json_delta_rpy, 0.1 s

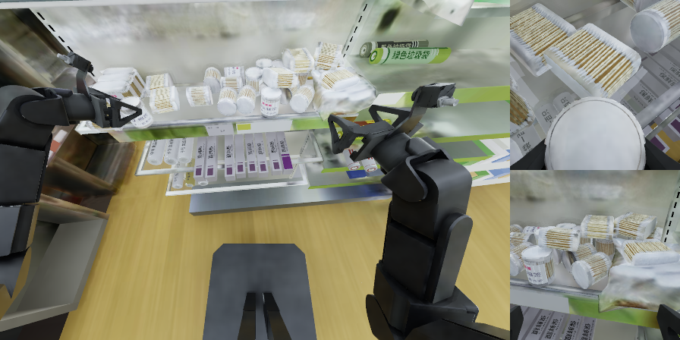R 478 -183 123, 95 29 -8, 29 -96 0, 99. L 583 377 58, 71 -41 -57, -50 -86 0, 56. Base. Camera 218 24 343, 50 0 -87, 0 -100 0

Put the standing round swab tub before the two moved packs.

{"left": {"grip": 0.15}}
